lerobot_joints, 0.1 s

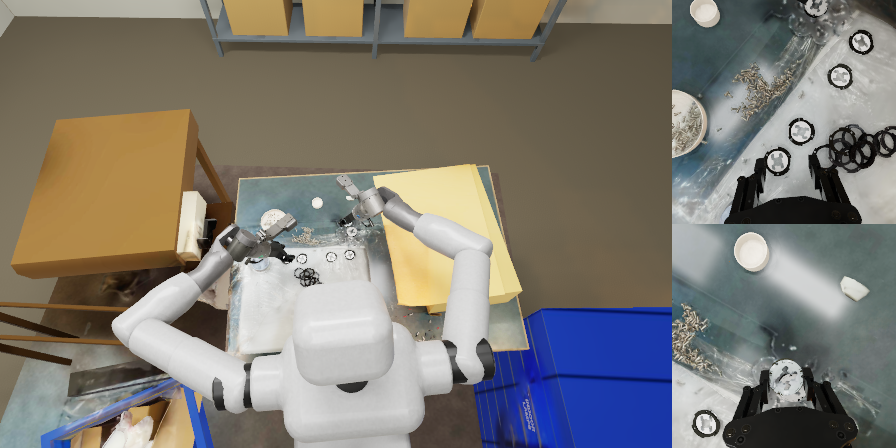R joints 72 22 -93 -63 105 49 -18, 555 -60 38, 27 27 -92, 46 -88 -13, 36. L joints -68 58 88 -100 -68 47 -12, 443 158 73, 26 -41 -88, -79 -61 5, 47. Camera -84 20 1268, 46 -3 -89, -10 -99 -2
{"right_j1.pos": 71.9, "right_j2.pos": 22.3, "right_j3.pos": -93.2, "right_j4.pos": -63.1, "right_j5.pos": 104.8, "right_j6.pos": 49.4, "right_j7.pos": -18.1, "right_grip.pos": 50, "left_j1.pos": -68.0, "left_j2.pos": 58.2, "left_j3.pos": 88.2, "left_j4.pos": -100.2, "left_j5.pos": -68.0, "left_j6.pos": 47.0, "left_j7.pos": -12.2, "left_grip.pos": 65}

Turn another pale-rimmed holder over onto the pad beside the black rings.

{"right_j1.pos": 71.3, "right_j2.pos": 28.0, "right_j3.pos": -89.4, "right_j4.pos": -68.7, "right_j5.pos": 110.6, "right_j6.pos": 48.3, "right_j7.pos": -17.7, "right_grip.pos": 41, "left_j1.pos": -66.2, "left_j2.pos": 63.1, "left_j3.pos": 87.7, "left_j4.pos": -102.4, "left_j5.pos": -67.0, "left_j6.pos": 37.2, "left_j7.pos": -16.9, "left_grip.pos": 65}
